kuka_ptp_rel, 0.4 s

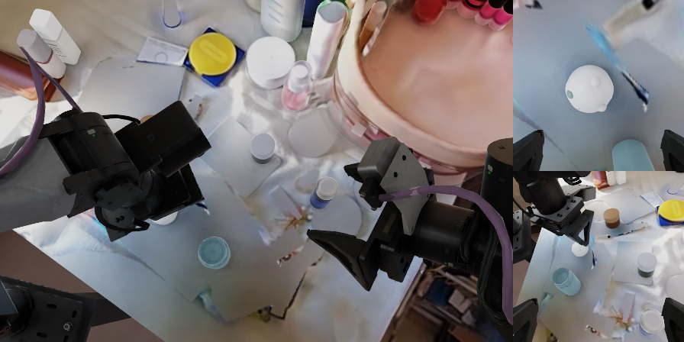R joints 21 65 48 -30 -46 -25, 222 -92 217, 16 85 -51, 93 -30 -21, 86. L joints -41 88 55 -54 1 -80, 194 135 74, 2 -5 -100, 62 -78 5, 78. Camera 112 -25 704, 25 6 -97, 23 -97 0

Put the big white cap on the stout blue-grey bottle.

R: PTP_REL {A1 0.02, A2 -0.01, A3 0.21, A4 -0.31, A5 0.21, A6 -0.11}
R: GRIP(87.1)
L: PTP_REL {A1 0.02, A2 0.03, A3 0.02, A4 -0.06, A5 -0.01, A6 0.03}
L: GRIP(76.6)
